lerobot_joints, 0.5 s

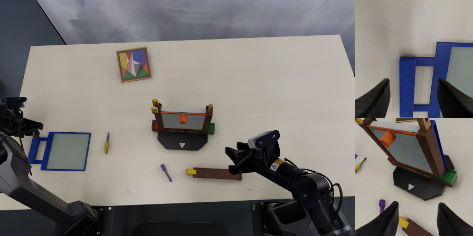R joints 17 41 -29 34 41 -17, 180 -156 224, 56 53 -64, 40 -84 -36, 37. L joints 42 120 -84 2 65 39, 298 539 70, -5 -1 -100, -3 -100 1, 46. Camera 7 6 907, 37 0 -93, -3 -100 -1
{"right_j1.pos": 17.0, "right_j2.pos": 41.2, "right_j3.pos": -28.8, "right_j4.pos": 33.9, "right_j5.pos": 41.0, "right_j6.pos": -16.9, "right_grip.pos": 37, "left_j1.pos": 42.2, "left_j2.pos": 119.5, "left_j3.pos": -84.3, "left_j4.pos": 1.8, "left_j5.pos": 65.0, "left_j6.pos": 39.1, "left_grip.pos": 46}

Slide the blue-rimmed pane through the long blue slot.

{"right_j1.pos": 17.0, "right_j2.pos": 41.2, "right_j3.pos": -28.8, "right_j4.pos": 33.9, "right_j5.pos": 40.9, "right_j6.pos": -16.9, "right_grip.pos": 39, "left_j1.pos": 43.0, "left_j2.pos": 120.5, "left_j3.pos": -85.3, "left_j4.pos": 4.1, "left_j5.pos": 66.9, "left_j6.pos": 40.2, "left_grip.pos": 47}
